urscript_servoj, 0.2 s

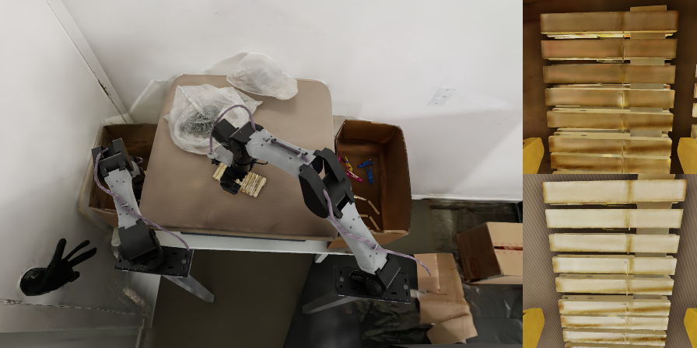R joints 54 142 121 -62 -2 -16, 290 107 409, 3 14 -99, 94 -34 -2, 93. L joints 34 185 105 -1 -14 -55, 328 581 31, -1 30 -95, 100 -1 -2, 88. Camera -149 3 1281, 46 3 -89, 11 -99 2
servoj([0.9484, 2.4754, 2.1107, -1.0804, -0.0428, -0.2738]) # right
rq_move(2) # right
servoj([0.5853, 3.2239, 1.8333, -0.0237, -0.2520, -0.9532]) # left
rq_move(17) # left

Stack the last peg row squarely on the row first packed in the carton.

servoj([0.9470, 2.5263, 2.2992, -1.1960, -0.0434, -0.2749]) # right
rq_move(1) # right
servoj([0.5852, 3.1624, 1.8646, -0.1121, -0.2490, -0.9588]) # left
rq_move(14) # left
